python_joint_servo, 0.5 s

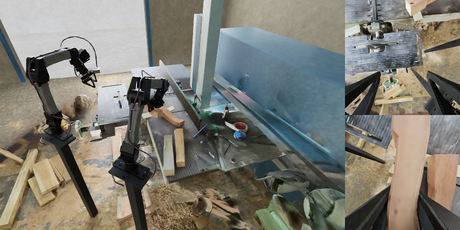R joints 8 121 98 -59 -25 -60, 421 -154 107, 6 43 -90, 94 -32 -9, 44. L joints 5 92 91 -74 23 53, 338 258 246, 27 -37 -89, -77 -63 3, 90. Camera -468 -782 832, 72 38 -58, 47 -88 0
right.servo_j([0.147, 2.117, 1.709, -1.024, -0.434, -1.039])
right.gripper.move(0.044)
left.servo_j([0.095, 1.607, 1.586, -1.298, 0.401, 0.924])
left.gripper.move(0.090)

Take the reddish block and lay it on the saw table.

right.servo_j([0.487, 2.036, 1.699, -0.950, -0.393, -0.890])
right.gripper.move(0.000)
left.servo_j([-0.023, 1.974, 1.923, -1.506, 0.519, 1.510])
